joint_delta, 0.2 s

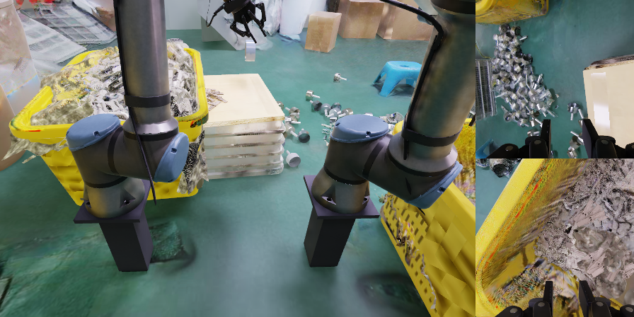R joints -142 -75 -125 -71 91 3, 116 -665 463, 0 0 -100, -82 -57 1, 29. L joints -104 -100 -94 -66 55 163, 505 -114 582, -2 -57 -82, 0 82 -57, 35. Camera -561 5 844, 80 -4 -60, -4 -100 1

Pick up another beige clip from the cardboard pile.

R500500500499500500501 L500500500500500500501
